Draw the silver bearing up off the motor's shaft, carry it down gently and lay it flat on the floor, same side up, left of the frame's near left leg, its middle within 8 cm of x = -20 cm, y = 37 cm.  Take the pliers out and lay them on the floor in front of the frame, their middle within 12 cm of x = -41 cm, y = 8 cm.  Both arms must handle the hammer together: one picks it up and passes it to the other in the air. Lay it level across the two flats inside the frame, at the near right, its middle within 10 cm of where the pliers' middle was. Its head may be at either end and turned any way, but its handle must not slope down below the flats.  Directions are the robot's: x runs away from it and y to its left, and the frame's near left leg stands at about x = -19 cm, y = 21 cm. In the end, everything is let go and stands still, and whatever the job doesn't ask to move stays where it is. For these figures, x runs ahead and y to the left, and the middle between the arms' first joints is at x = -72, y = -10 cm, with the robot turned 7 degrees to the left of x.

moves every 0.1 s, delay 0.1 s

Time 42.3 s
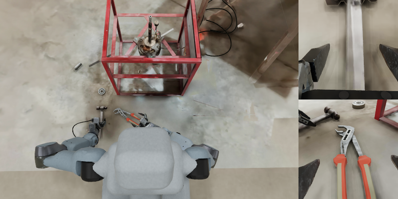C572 R473860330427544552558500582101e591775251 L403878334502574568600499498070e371741254

R504507497
R504507497
R504507497
R504506497
R504506497
R504505497
R504505497
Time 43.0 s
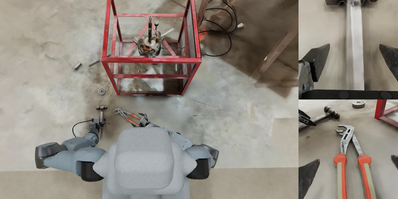C572 R473860330427544552558500582101e591775251 L403878334502574568600499498070e371741254

R504505498
R503505498
R503505498
R503505498
R503505498
R503504498
R502503498
R502502499
R501502499
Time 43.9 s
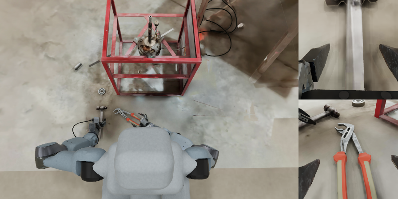C572 R473861330427545552558500581101e591774251 L403878334502574568600499498070e371741254

R501502499
R502502499
R502502499
R501502499
R501502499
R502502499
R502502499 L500500500500499500460
R501502499 L500500500500499500460
R501502499 L501500500500500500460
R501502499 L500500499500500500460
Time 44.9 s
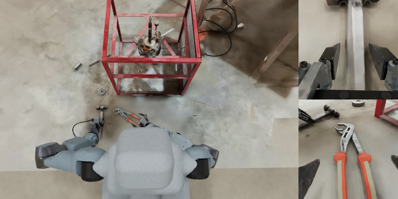C572 R473861330427545552558500581101e591774251 L403878334502574568600499498030e371741254

R502502499 L500500499500500500470
R502502499 L500500499500500500478
L501500499500500500477
L501500499500500500477
L500501500
L500500500
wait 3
R505487502497496498460 L501488499
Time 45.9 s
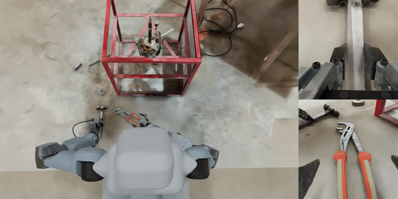C572 R474861329427545552558500581101e592774251 L403878334502574568600499498023e370741254

R510475503494493496460 L501476499
R514451512494489495468 L507463505500504499490
R514438513492487494488 L515456512501507499490
R514440515495489495500 L522460517502510498490
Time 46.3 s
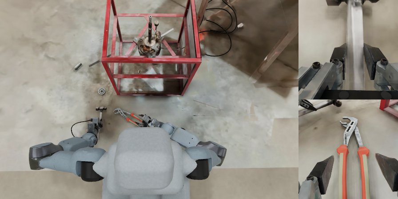C572 R480853329427557537549506587062e601768255 L403870332503576565600500495023e367734253

R509449512498491498500 L526470517501512498490
R509459506497493498500e514485510 L524476516501512498490
R507470506498495498500e509491506 L515481514502508499490
R506468507499496499500 L515481514501508499490
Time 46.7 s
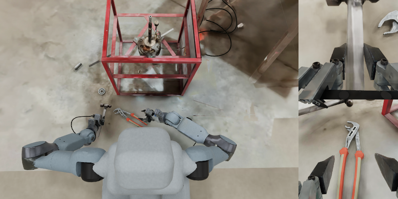C572 R486836332427563525539510591061e610759262 L412860335515576563598498480023e364727254

R510466505498496499500 L519480513500511499490
R513461508499496498500 L523476517502512498490e497492499
R508470507500497499500 L516481515502508499490e498496498
R507470505501497500500 L515482514501508499490
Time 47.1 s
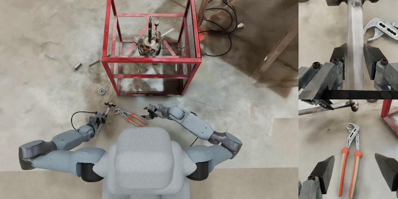C572 R491825333428566519535512593061e615754264 L419855338524577559594497466023e363724254

R511468503500497499500 L518481512501511499490
R514462506500497499500 L522476517502512498490
R508470505 L516479517502508498490
R509472505501498500500e512479509 L515481515502508499490
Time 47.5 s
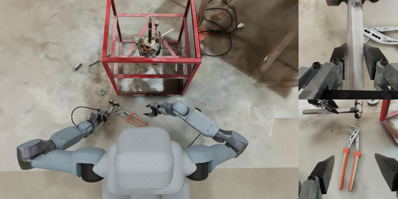C572 R496814334428568516533513594061e620747266 L426850339533577554588495453023e362722255

R511468503500497499500e514475510 L518481512501510499490
R515464505501497498500 L522478513501511498490
R506476502 L527475515502514498490
R501489502 L530473515502517498490
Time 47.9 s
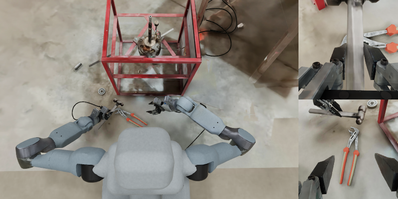C572 R502803336429569514531513594061e624740268 L432845341542578547580494440023e362721257

R498496499 L534472514501518497490
R498497499e503490508 L536472514501518496490
R498497499e504488509 L535474512502518496490
L534476511502519497490
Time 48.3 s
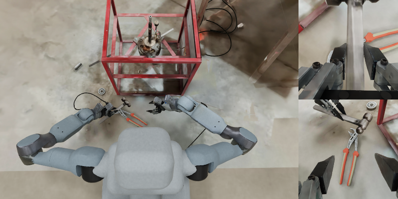C572 R502801336429569514531513594061e625738269 L445838342555577533561490421023e363722261

R498498499 L534477508501519497490e507514514
R498498500 L535477507501519497490e509516516
R498498500 L534478505501519496490
R498498499e503490507 L534479504501519496490
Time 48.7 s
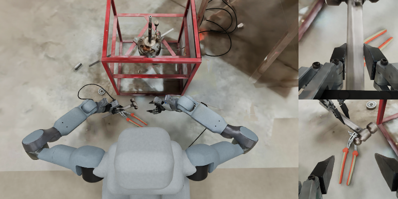C572 R502801336429569514530513594061e626736270 L458831341564575514535488407023e366727267

R498498499e503488508 L534479504502519496490
L534480502501520496490
R498498499 L534481501500520496490
R498498500 L532482502501518497490
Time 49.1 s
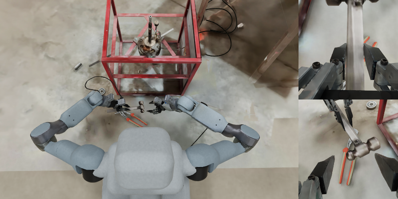C572 R502801336429569513530513594061e627733272 L470826339568573494507486401023e372732277

R498498500 L521487503501511498490
R498498499e502492506 L517488502501509498490e511508513
R498498499e502490507 L516489501501510498490e512509513
R500499500 L520487502501509496490
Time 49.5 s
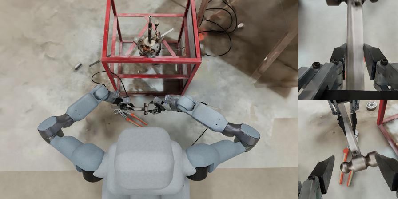C572 R502801336429569514530513594061e627732273 L479822338567572481487485402023e378736285

L516488503501507497490
L511490504501506498490
L510491502500505498490
L510492502500504499490
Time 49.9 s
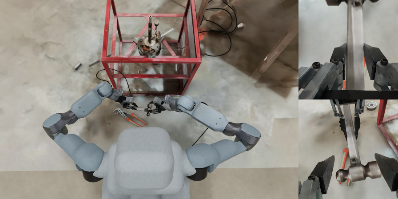C572 R502801336429569514530513595061e627730274 L483820338567570475480486403023e381737289

Re501492506 L509492502501504499490
Re502490507 L510491501501505498490
L510491501500505498490
L507493502
